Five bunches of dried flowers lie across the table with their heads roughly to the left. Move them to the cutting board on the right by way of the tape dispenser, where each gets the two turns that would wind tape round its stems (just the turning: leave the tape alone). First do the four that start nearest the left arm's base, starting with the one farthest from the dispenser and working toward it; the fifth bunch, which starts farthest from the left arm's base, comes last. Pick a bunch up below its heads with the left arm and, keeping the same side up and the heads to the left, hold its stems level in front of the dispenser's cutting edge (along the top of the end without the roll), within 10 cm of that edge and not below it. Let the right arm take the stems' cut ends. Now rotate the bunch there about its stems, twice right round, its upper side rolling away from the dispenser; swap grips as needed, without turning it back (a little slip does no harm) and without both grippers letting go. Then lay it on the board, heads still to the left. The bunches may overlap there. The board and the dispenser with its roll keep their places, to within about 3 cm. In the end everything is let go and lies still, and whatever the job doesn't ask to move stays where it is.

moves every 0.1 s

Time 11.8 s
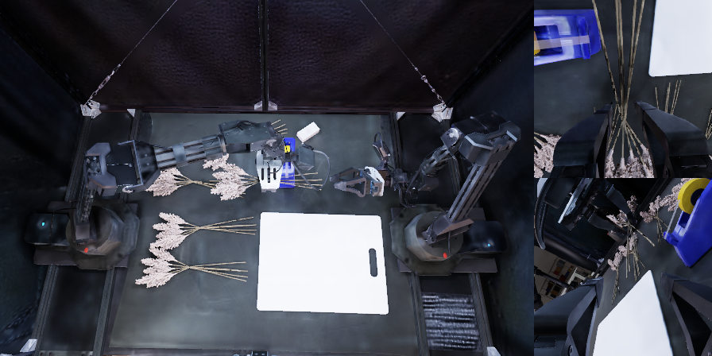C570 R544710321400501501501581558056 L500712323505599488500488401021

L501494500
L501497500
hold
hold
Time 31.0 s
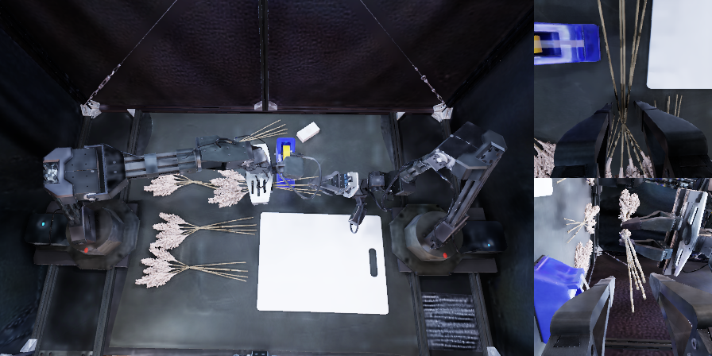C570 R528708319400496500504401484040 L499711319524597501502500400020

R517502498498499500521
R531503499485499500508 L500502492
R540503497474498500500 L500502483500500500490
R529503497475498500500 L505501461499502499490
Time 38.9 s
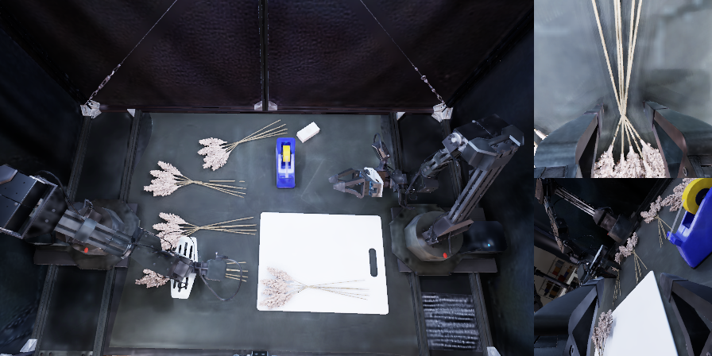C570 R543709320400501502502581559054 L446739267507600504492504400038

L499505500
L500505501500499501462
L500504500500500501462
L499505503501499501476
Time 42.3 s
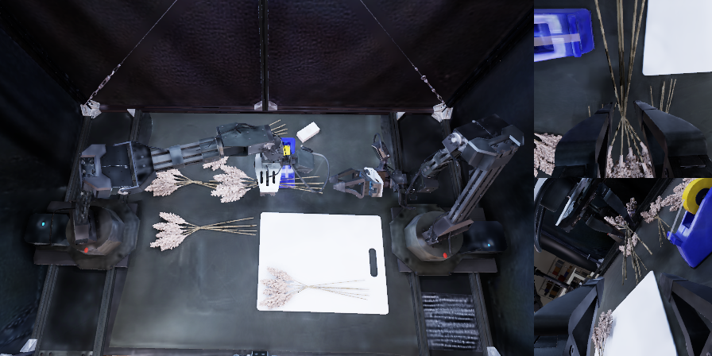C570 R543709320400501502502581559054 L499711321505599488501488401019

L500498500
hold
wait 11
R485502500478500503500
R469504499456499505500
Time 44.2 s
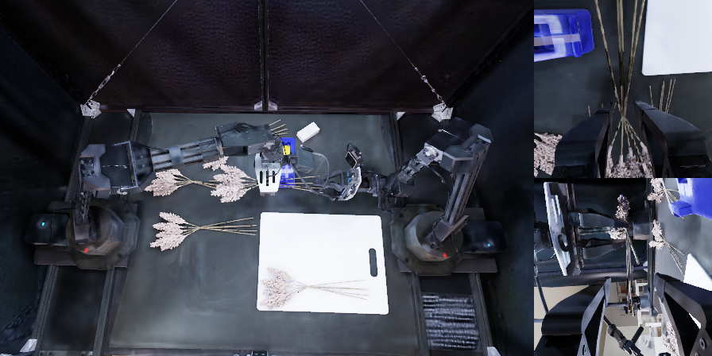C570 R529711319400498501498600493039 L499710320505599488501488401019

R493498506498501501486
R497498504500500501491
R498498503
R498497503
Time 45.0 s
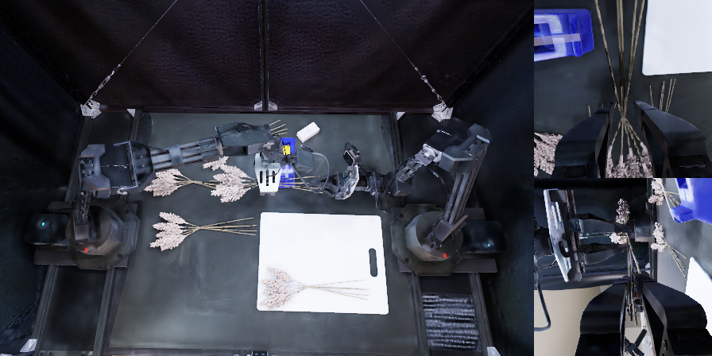C570 R528710320400498501498600492004 L499710321505599488501488401020

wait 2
L500500500500500500537
R500499501502500500496 L501500499500500500537
R500500500510500500496 L501500500500500500529
R501500500517501499496 L500501499500500500510
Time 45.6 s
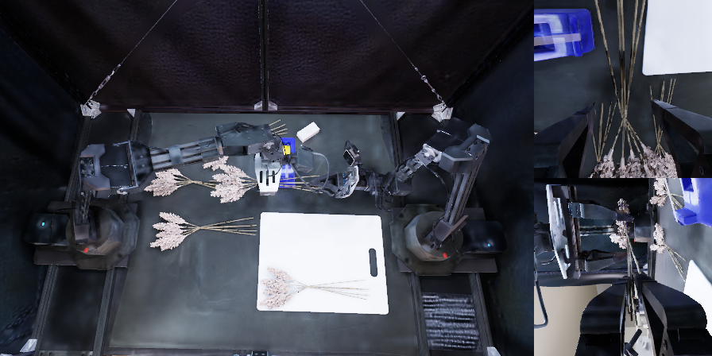C570 R528710320400497501497600500004 L499710321505599488501488401055

R500500500555502499496 L500502498484497491500
R501500501575503498496 L500502498484497491500
R501500501593504498496 L497503503474493487500
R501499502589504499496 L496503500481495491500
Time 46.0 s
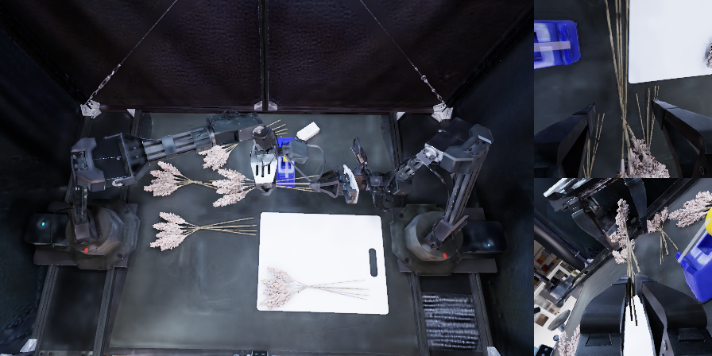C570 R528710320400498501500555584004 L500711320518593468501467406055

R501499501595503499496 L496503499475495494500
R501498502588503499496 L497502497482498498500
R501499501593504498496 L497504496475499499500
R500499501588504498496 L498507497482499499500
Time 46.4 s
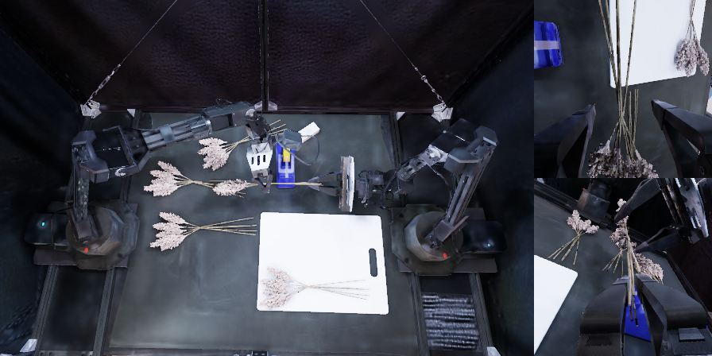C570 R528710320400497501503439579004 L499710319525581447502445416055

R501499500593504498496 L498505499475499500500
R502501499586503498496 L500503499482499500500
R501501497591503497496 L499504499476500501500
R501501495586503497496 L500503498483500500500
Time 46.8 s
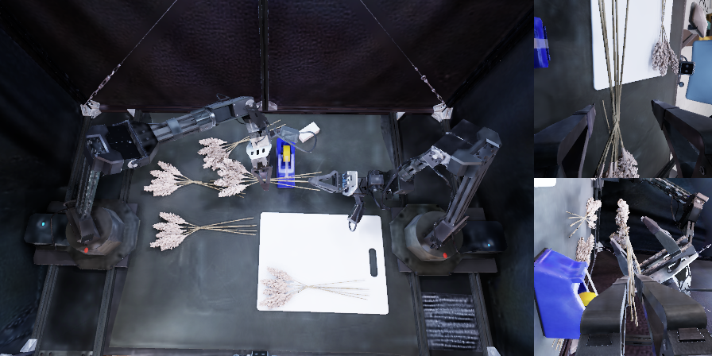C570 R527710322400496502503405468004 L499710319526567430503427432055

R502502495560502498496 L499504499489501500485
R502501495536501499496 L500503500496500500485
R502502496516500499496 L500503498497501500460
R502503497504500499496 L500504499498501500460
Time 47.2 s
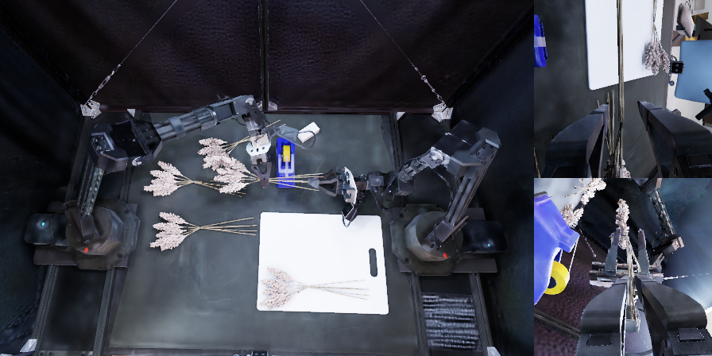C570 R527709321400496501502430428004 L499710319526563427503424435028

R502503496 L500504499498501500473
R502503496 L500503500499500500493
R502503496
R501503496
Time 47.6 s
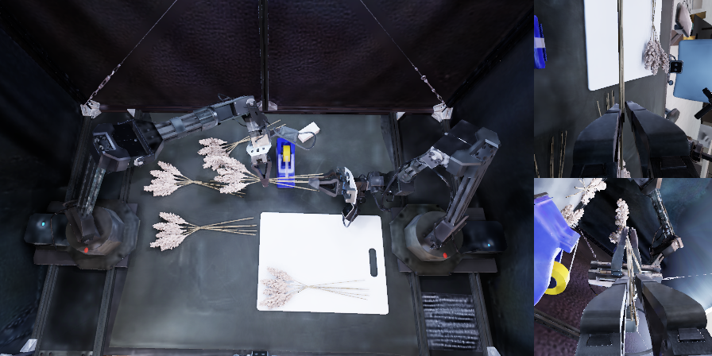C570 R528710321400496501502431428004 L499711319525562426502423436002

R501503497
R501502498498500499540
R501502498499500499540
R509501498498500499540
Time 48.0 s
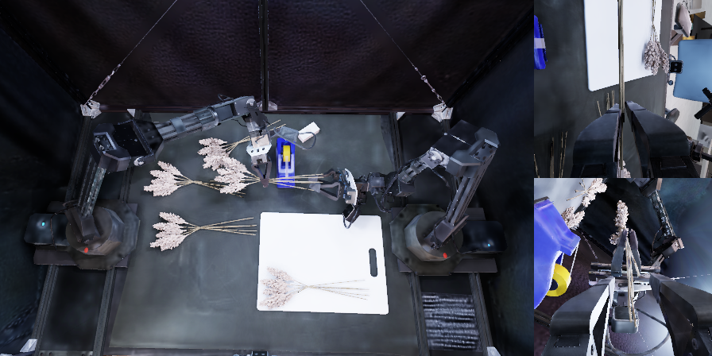C570 R528710320400497501501430429040 L499711319525562426502423437002

R517501500497500500521
R531500502485500500508 L499500501502500501499
R541499504474500501500 L499500500504500501499
R530500504440500501500 L500500500515501500499
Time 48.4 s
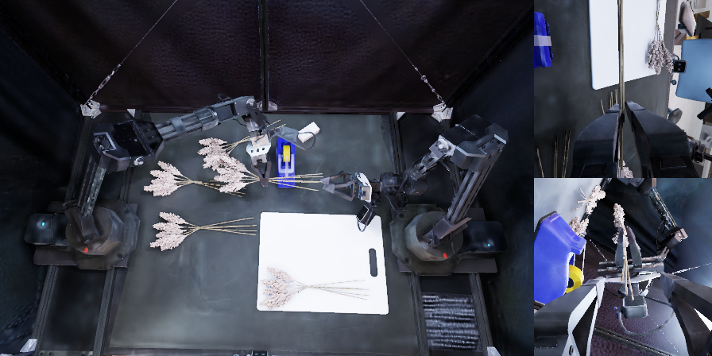C570 R538711320400497501502413451055 L498712320525565428503425433002

R514499502411498501500 L501498499526501499499
R503500497397495502500 L501495497542502498499
R501499499395496502500 L502494496552503498499
R501499503395497501500 L502495496559504498499
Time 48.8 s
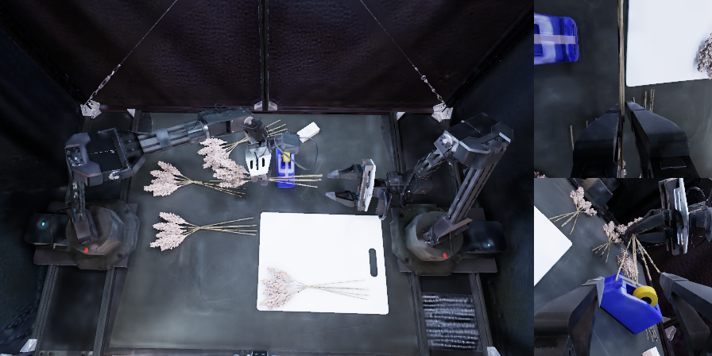C570 R540710318400497500502432574055 L498713321524592469503467406002

R500500505396498501500 L502496499561504498499
R500500506395498501500 L502495501561505498499
R500500505395498502500 L502494502561506498499
R500499505396498502500 L503492503555506498499
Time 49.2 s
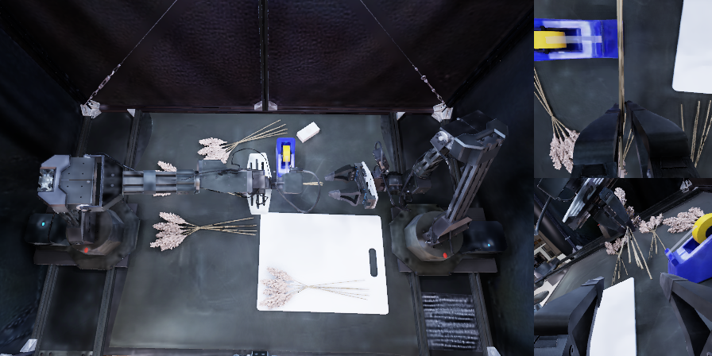C570 R540710319400498501500562578055 L498712321523591536502536407002

R500499504397498502500 L504491503549506498499
R500500503427498502500 L504493503533505499499
R500500501457499501500 L502498503520504501499
R500500500482499500500 L501499503510502500499
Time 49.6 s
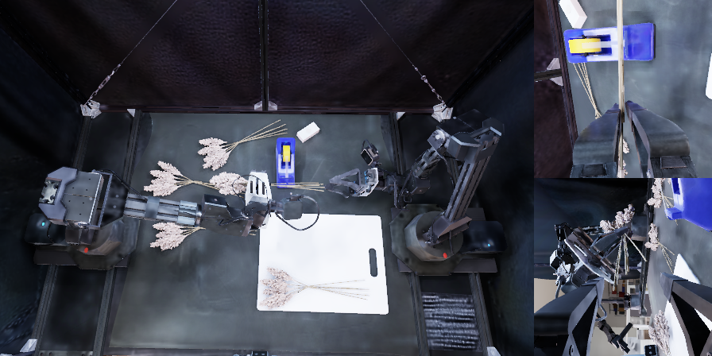C570 R540711320400498502498600502055 L499710322525573564498566425002

R500499501494500500500 L501500501505501500499
L502501498503501500499
L501501498
L502501498
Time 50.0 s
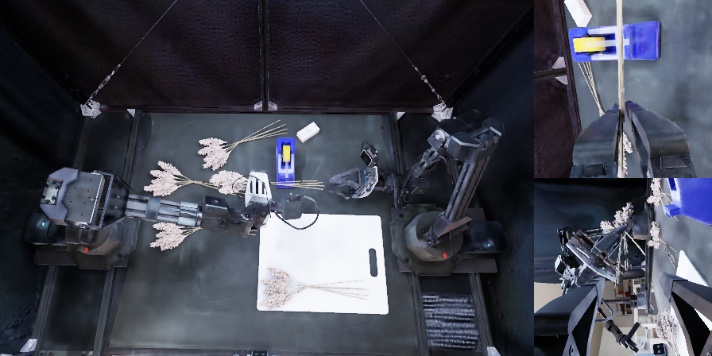C570 R540711320400498502498600498055 L499710322525571566498568427002

L502501497
hold
hold
hold
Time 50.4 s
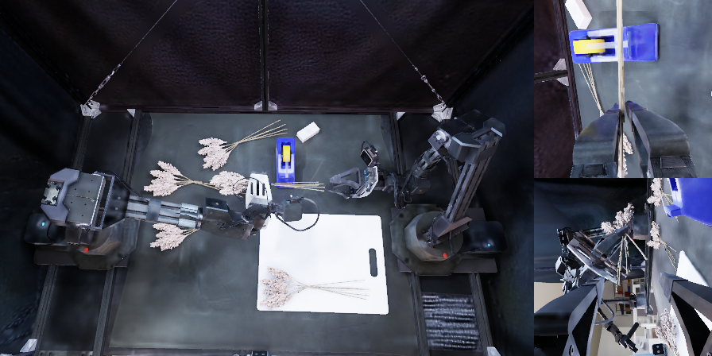C570 R540710320400498502498600499055 L499710322526570566498569428002

hold
hold
hold
R492499498479498502500
R484497495457497504500
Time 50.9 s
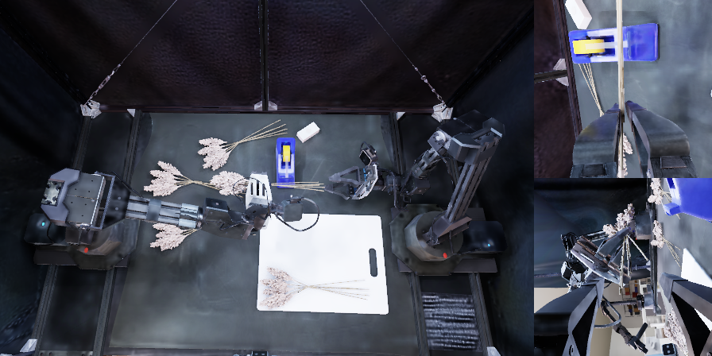C570 R539710320400497502497598483055 L499710322526570566498569428002

R472498494449496503491
R465498497452496502491
R473499501471498501485
R484498503488500501489
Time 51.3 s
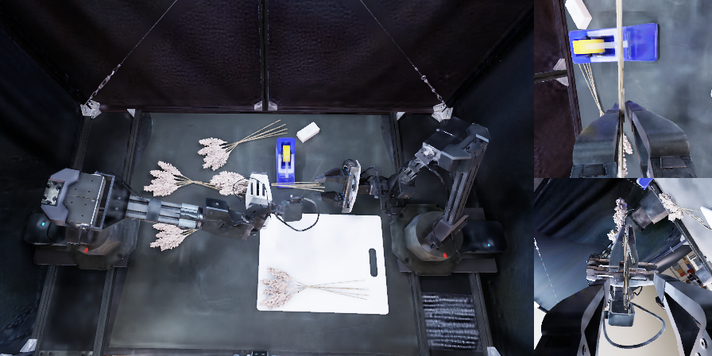C570 R530710318400496500497578437039 L499710322526570566498569428002

R493498505497501501486
R497498504499500501491
R498498502499500501495
R498499502
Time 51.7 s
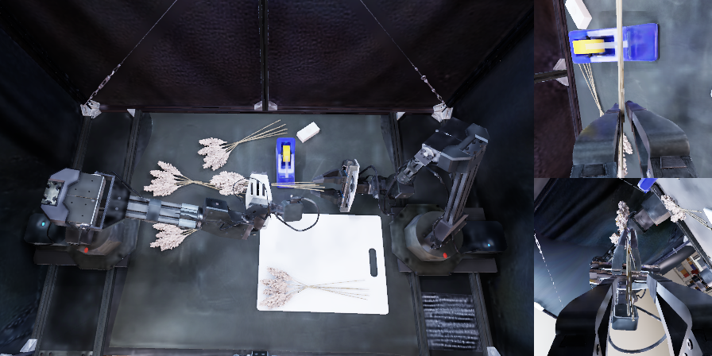C570 R529710319400496501497577436028 L499710322526570566498569428002

R497498501500500501472
R498498501500499501472
R499499500500499501486
hold
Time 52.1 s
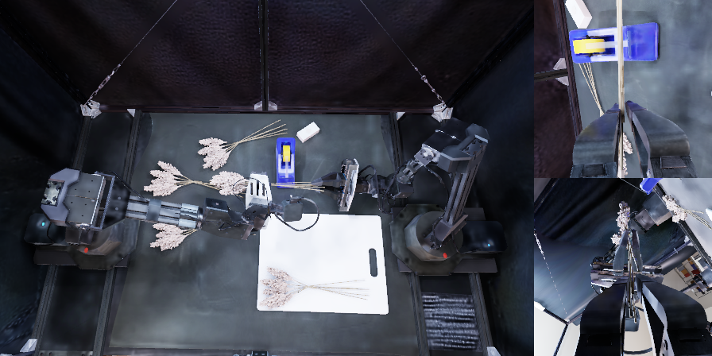C570 R529710319400496501496576436004 L499710322525570567498569428002

hold
hold
R500500500501500500496 L500500500500500500540
L500500500500500500540
R500500500510501500496 L500500500500500500540
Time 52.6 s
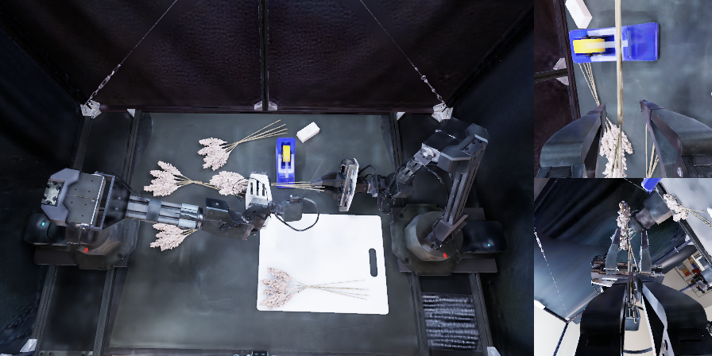C570 R529709319400495500496578437004 L499710322525570567498569428039

R500501500517501499496 L500500500500500500523
R500501500554504499496 L503502499485499501510
R501502500574505499496 L502502498485499501500
R500501501593506499496 L506498501476497500500
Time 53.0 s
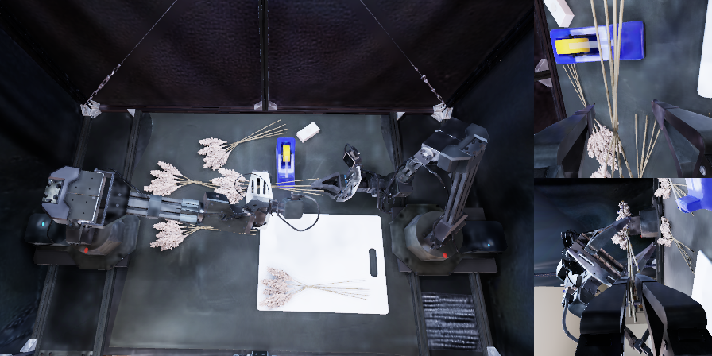C570 R529709318400494500494599489004 L499713320523577559496561421055

R501502502588506499496 L506494501482498499500
R501503503594507499496 L506492500476497498500
R501502503587507499496 L505492499482498498500
R501501503594507499496 L506490499475497497500
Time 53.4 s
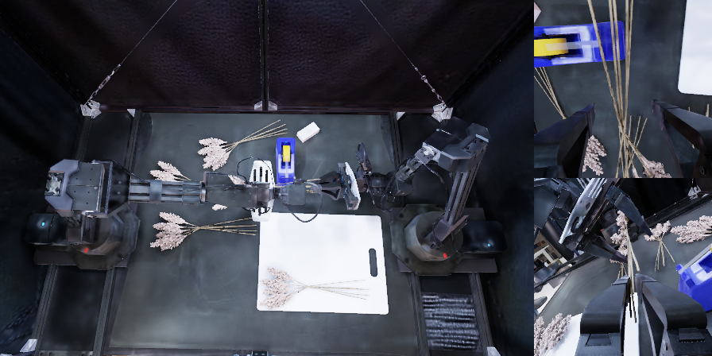C570 R528709318400494500498531595004 L499714320520591535497536407055

R501500503587507499496 L505490499482498497500
R501500503593507499496 L504490500476497497500
R502500503587507499496 L504491499483498497500
R502501502592507499496 L504492499475497497500
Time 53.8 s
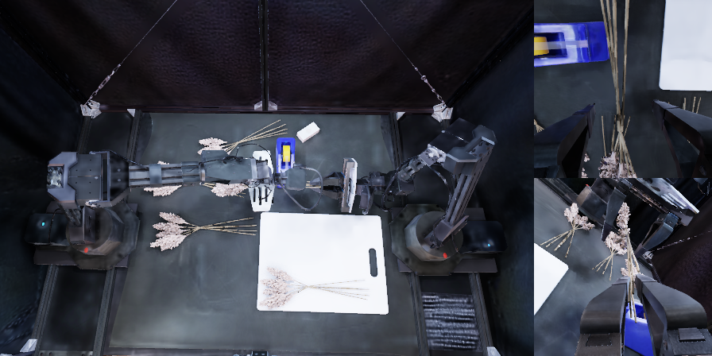C570 R528709319400493500505421561004 L499714319520597512499512401055

R502501501585507498496 L505494498482498498500
R502502500560505498496 L504495502490498498495
R502502498537503498496 L504496501497500498495
R502503498516502498496 L505495498498501498460
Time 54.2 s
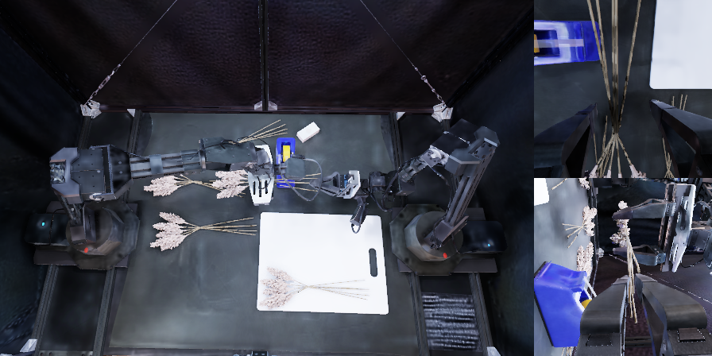C570 R528709319400493500507401491004 L499713319521598501502501400044

R502502498505501499496 L505495500499501498460
R502502498 L504496499499501498463
R503503500 L505496498500501498482
R503502500 L504496497500501498485
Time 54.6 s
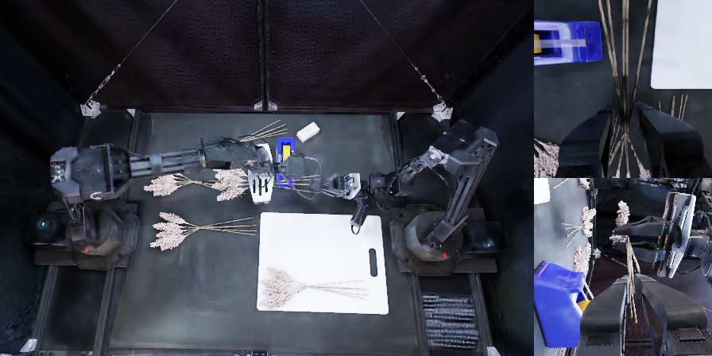C570 R528709318400493499507401488004 L499713320521598501502500400016

R503503500 L503497497500501499485
R502504501 L503497497500501499485
R502503501499501498540 L503497498
R501503502499501499540 L502498498
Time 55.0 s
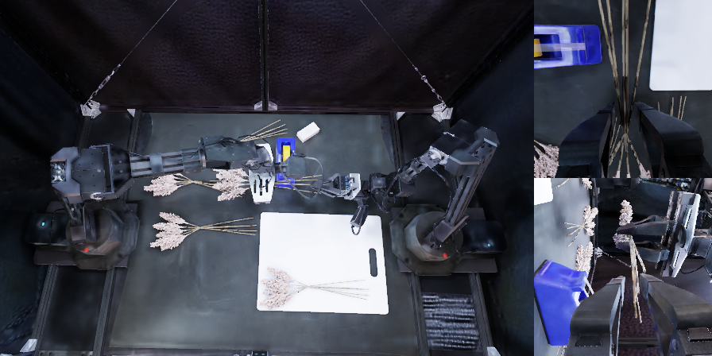C570 R529709319400494500506401488024 L500712319522597500501500400016

R509501501498500499540 L501499498
R517500499497500500521 L498501501
R531500500484499501508 L497501505
R539500499473498501500 L497501505
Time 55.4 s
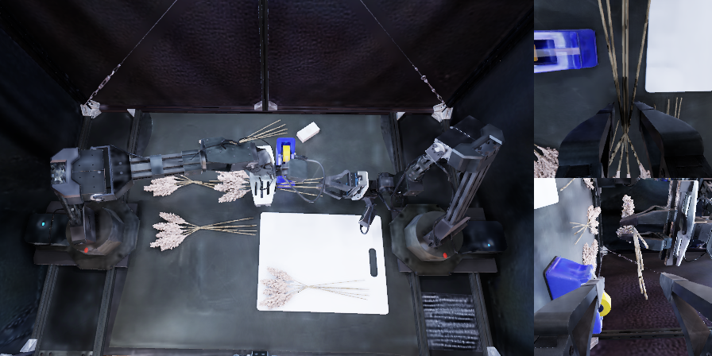C570 R534710319400495501505400495054 L501712318523597500500500400016

R529501499438496501500 L498501504
R513500497428495501500 L498501504
R502500493412493502500 L498501503
R500500495421494502500 L498502502
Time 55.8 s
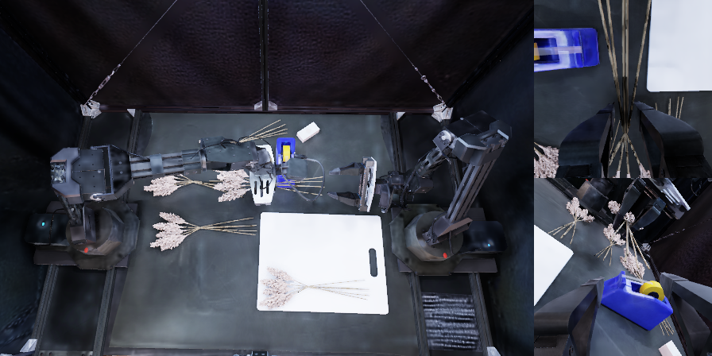C570 R541710320400495502504443582055 L501712319522597500500500400016

R500500497412494502500
R500499497421494502500
R500499498412494502500
R499500499423495502500
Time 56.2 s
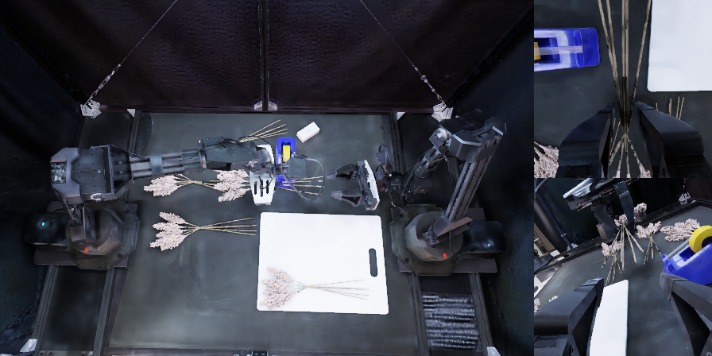C570 R541710319400495502500537593055 L501712319522597500500500400016

R489499498434495501500
R479498498442495501500
R468497496449495502491
R463496498455496502491 L499501500
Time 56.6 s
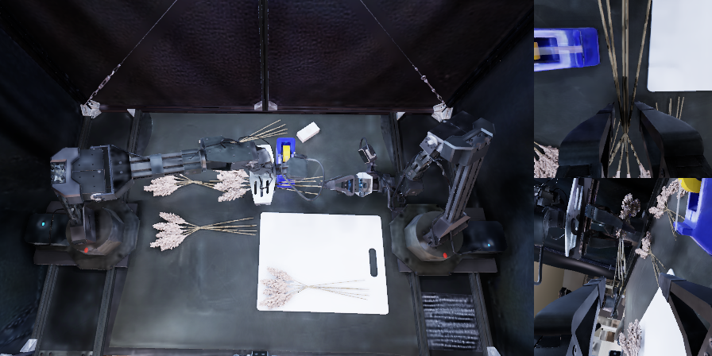C570 R535711319400496502497597526049 L501712319522597500500500400016

R472495499474497502485
R483495499491498501489
R492495502500500501486
R496495501503500502491
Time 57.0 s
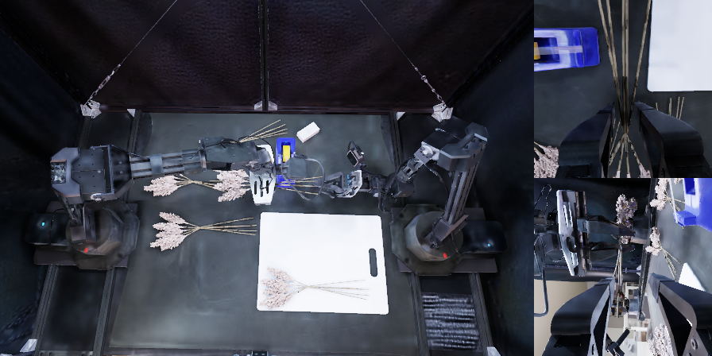C570 R530711319400497502497600508031 L501712319522598500500500400016

R497495499503499502495
R497496499503499502500
R497496498503498501472
R498497498503498501472
